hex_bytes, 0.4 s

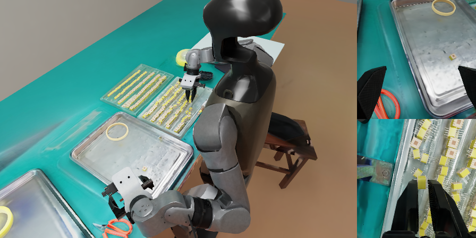R 52 649 693, -7 92 -39, -95 5 29, 10. L -140 582 278, -48 58 66, 79 -5 61, 82. Camera 714, 0 74 67, 100 0 0

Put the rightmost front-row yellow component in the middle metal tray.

8788498367FA7F780CF73800800800800800800000
